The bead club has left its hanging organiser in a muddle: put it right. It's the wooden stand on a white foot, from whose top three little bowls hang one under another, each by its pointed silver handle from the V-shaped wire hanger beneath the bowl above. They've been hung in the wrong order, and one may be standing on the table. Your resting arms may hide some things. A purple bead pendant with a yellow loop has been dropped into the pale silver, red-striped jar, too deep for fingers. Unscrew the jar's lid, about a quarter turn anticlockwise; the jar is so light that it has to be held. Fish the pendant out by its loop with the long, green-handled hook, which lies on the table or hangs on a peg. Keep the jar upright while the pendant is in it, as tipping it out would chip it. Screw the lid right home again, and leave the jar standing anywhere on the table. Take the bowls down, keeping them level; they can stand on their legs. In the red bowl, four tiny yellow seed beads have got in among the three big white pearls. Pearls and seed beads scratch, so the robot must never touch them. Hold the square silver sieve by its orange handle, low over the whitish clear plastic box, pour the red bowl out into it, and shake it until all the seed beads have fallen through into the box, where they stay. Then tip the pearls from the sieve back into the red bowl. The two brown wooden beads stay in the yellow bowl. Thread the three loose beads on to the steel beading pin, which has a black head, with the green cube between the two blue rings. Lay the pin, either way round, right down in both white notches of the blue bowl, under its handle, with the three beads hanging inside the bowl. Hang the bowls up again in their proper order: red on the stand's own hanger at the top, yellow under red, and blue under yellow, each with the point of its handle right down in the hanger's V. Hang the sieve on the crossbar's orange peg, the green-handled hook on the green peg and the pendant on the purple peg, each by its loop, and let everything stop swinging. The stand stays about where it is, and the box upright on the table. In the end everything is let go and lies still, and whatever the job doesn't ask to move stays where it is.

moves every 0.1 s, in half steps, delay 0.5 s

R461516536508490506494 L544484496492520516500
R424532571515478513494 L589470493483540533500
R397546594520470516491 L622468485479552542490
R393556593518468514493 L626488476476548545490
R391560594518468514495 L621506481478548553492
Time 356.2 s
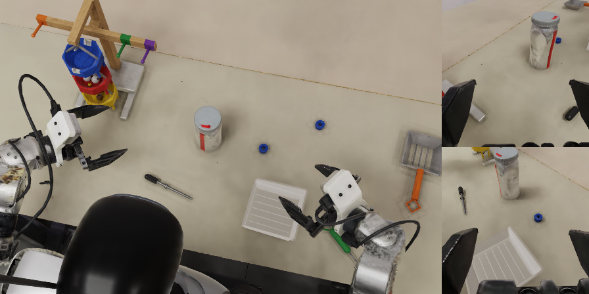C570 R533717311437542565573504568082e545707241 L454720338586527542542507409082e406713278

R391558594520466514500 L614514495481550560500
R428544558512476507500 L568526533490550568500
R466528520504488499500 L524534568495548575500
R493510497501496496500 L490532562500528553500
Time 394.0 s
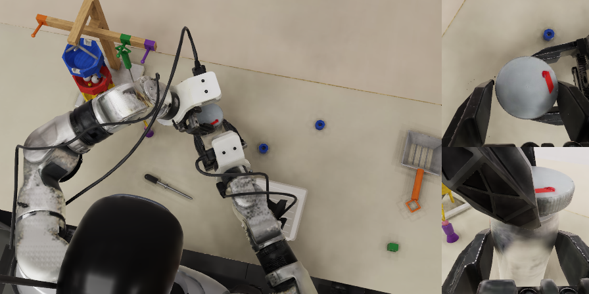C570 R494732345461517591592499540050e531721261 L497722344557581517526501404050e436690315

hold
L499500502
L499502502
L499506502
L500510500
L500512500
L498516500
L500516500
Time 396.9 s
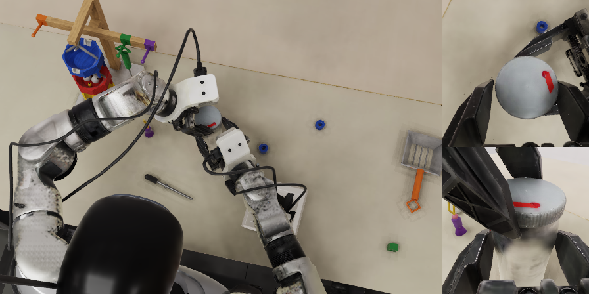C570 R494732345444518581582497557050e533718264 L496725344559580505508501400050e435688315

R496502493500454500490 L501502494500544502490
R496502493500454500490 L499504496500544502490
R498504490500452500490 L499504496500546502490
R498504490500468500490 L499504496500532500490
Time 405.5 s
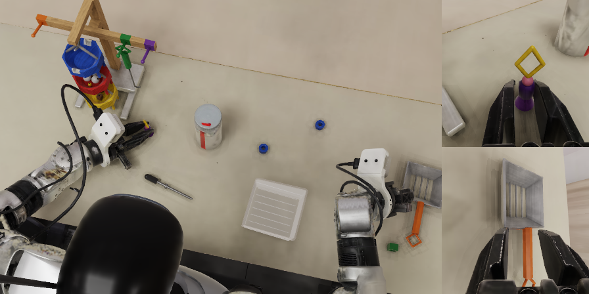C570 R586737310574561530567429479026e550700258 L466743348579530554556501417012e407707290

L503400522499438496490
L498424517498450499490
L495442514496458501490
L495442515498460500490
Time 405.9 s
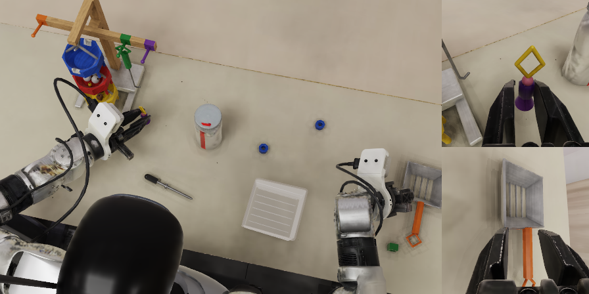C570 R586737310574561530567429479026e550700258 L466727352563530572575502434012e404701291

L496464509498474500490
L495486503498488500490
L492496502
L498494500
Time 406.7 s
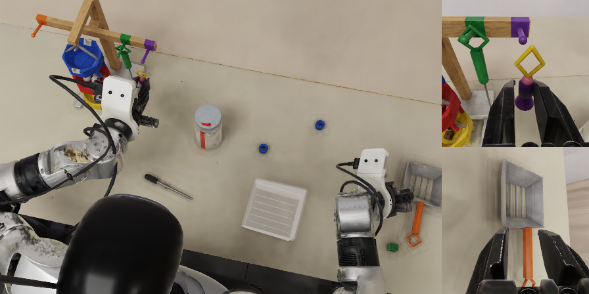C570 R586737310574561530567429479026e550700258 L467708357527531591596500472012e411699300

hold
hold
L500496510
L501494520
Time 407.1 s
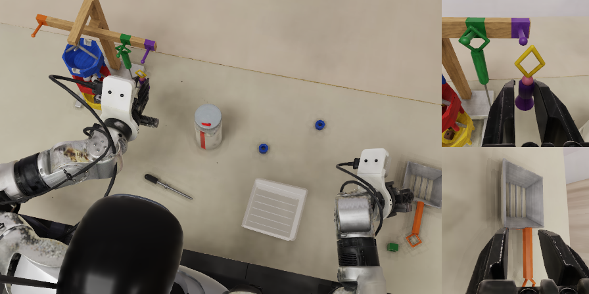C570 R586737310574561530567429479026e550700258 L467707357526530592596500472012e411699300

L500496518
L500502510
L502502508
L502502510
L503502514
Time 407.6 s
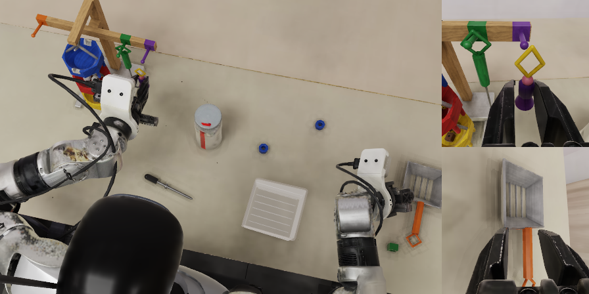C570 R586737310574561530567429479026e550700258 L467706358526529592596500473012e411699300

L505502513
L505502513
L505504513
L504504516
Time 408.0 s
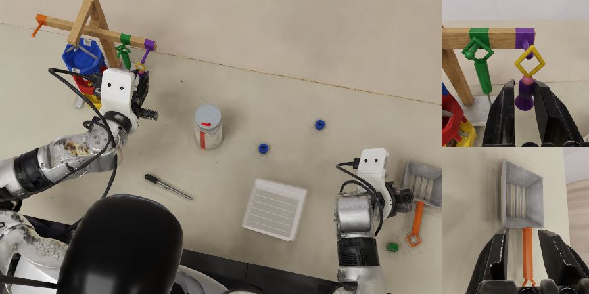C570 R586737310574561530567429479026e550700258 L467706360526530592596500473012e411699301

L505502519
L504512518
L506520517
L503516512
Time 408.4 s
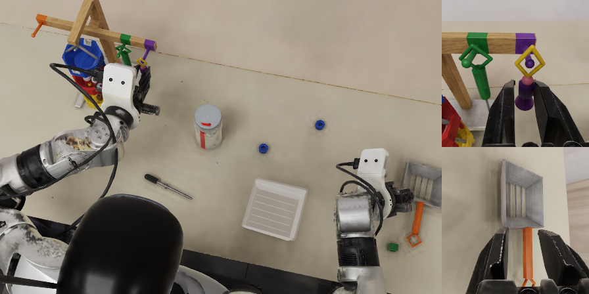C570 R586737310574561530567429479026e550700258 L467706362526530592596499473012e413699302

L499510506
L500504502
hold
hold
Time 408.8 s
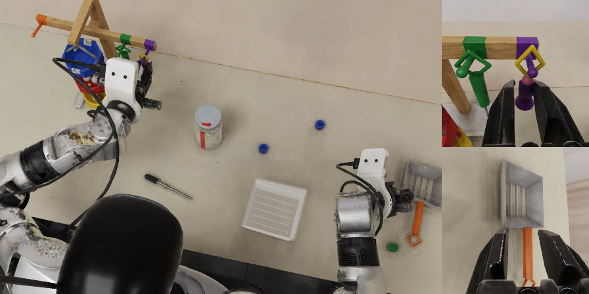C570 R586737310574561530567429479026e550700258 L468707365526530592596500472013e414699303

hold
hold
hold
hold
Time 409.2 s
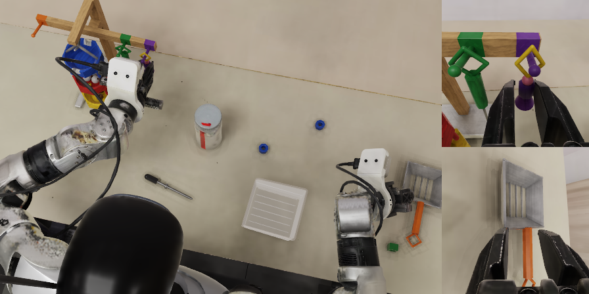C570 R586737310574561530567429479026e550700258 L468708365526530592596500473013e414700303

hold
L500500500500498500519
L500500500500498500519
L500500500500500500515
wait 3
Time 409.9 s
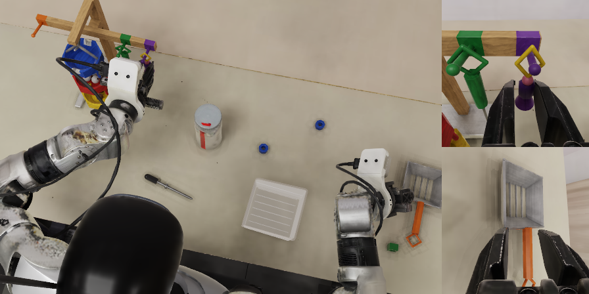C570 R586737310574561530567429479026e550700258 L468708365526530592596500473015e415700303

hold
hold
hold
L492492473
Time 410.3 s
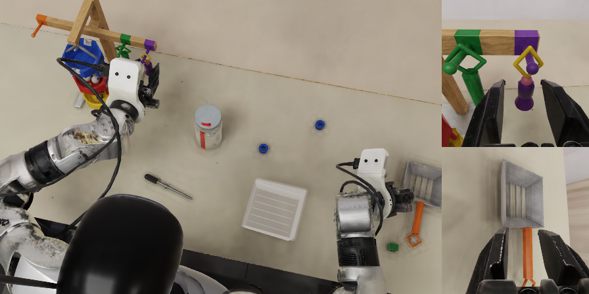C570 R586737310574561530567429479026e550700258 L469709365526530592596500473030e414700303

L484484448
L477494419501496496500
L473508406504492493500
L454544412510488489540
L440562428518486490540
L423576463522494491539
L420576490525506494519
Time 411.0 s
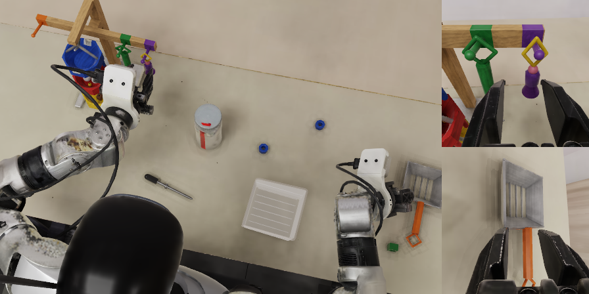C570 R586737310574561530567429479026e550700258 L464709357523531592597501476030e409701297

L409578524526516498508
L404578539527522500500
L435550530518514500500
L463526511509506502500
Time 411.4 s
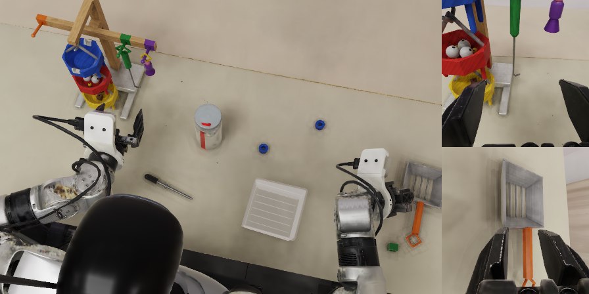C570 R586737310574561530567429479026e550700258 L451724345517525595599498483078e403705284

L493506496
L499506494
L499508494
L499508494
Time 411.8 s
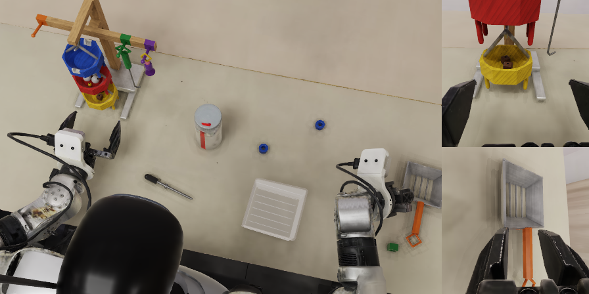C570 R586737310574561530567429479026e550700258 L438735351525513596597500475082e401707276

L499506496
L501504496
hold
hold
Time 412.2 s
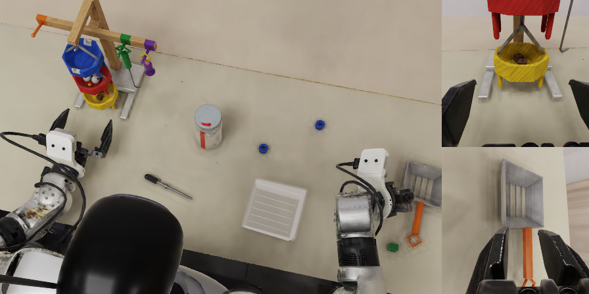C570 R586737310574561530567429479026e550700258 L437735351526511596596501473082e402708276

hold
hold
L508502525
L514502550498498499500
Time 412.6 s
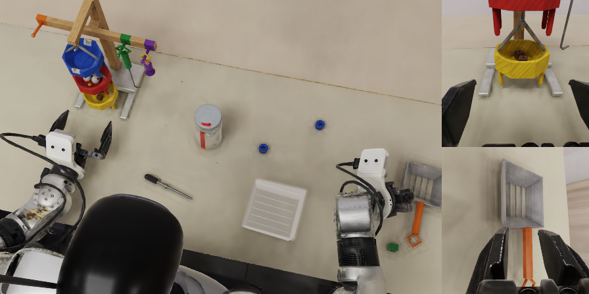C570 R586737310574561530567429479026e550700258 L437735350526512596596501474082e402709276

L512510567
L507516564494496501500
L502518553495496503500
L500516541
L497512523
L496508511
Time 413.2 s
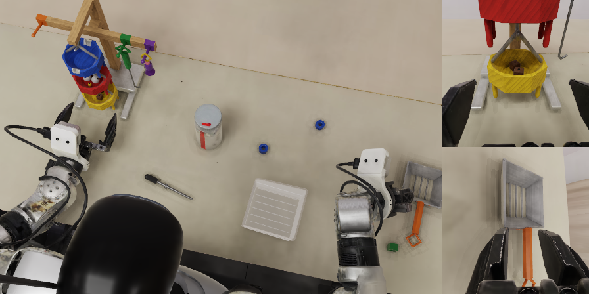C570 R586737310574561530567429479026e550700258 L440734357527510596596500473082e404710279

L497502505
L499500504
L499500504500500500460
L499498504500500500460
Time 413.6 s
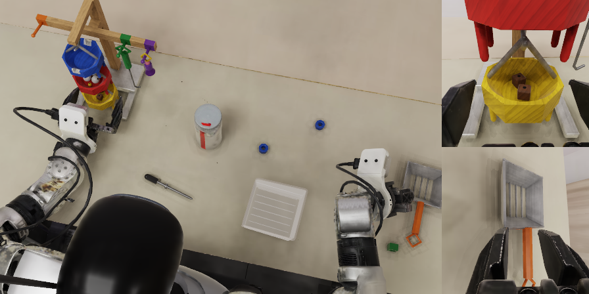C570 R586737310574561530567429479026e550700258 L441736364526512596597500474082e408713284

L499500504500500500460
L499498502500500498460
L499500502500500500460
L498500500500500500460
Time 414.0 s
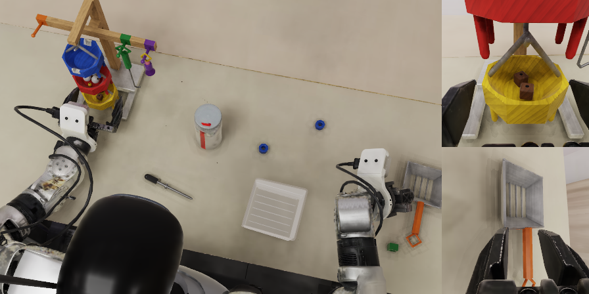C570 R586737310574561530567429479026e550700258 L441737365525513596597501474069e409713285

hold
hold
hold
hold
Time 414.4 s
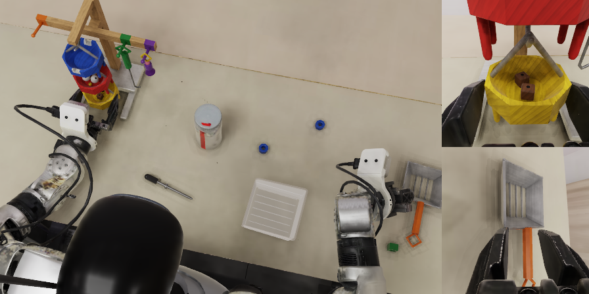C570 R586737310574561530567429479026e550700258 L441737365526513596597500474064e409713285

hold
hold
hold
hold
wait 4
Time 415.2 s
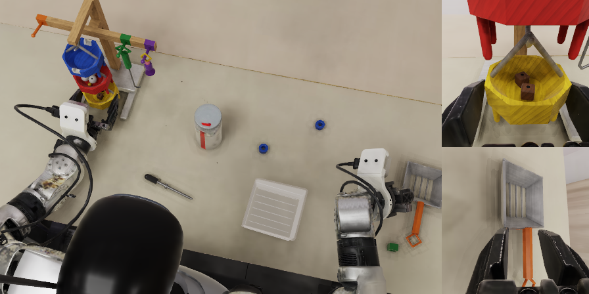C570 R586737310574561530567429479026e550700258 L441737365526513596597500474064e409713285

hold
hold
hold
L498492499
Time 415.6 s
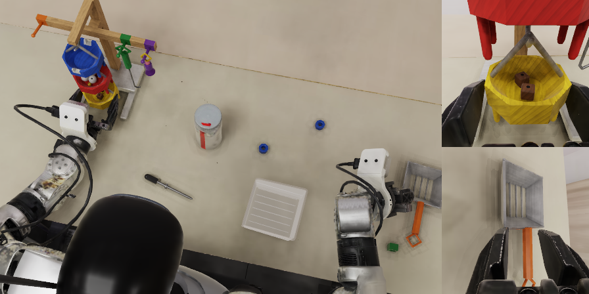C570 R586737310574561530567429479026e550700258 L441737365526513596597500474064e409713285

L495484497501500504490
L498480492
L502480491
L503488493
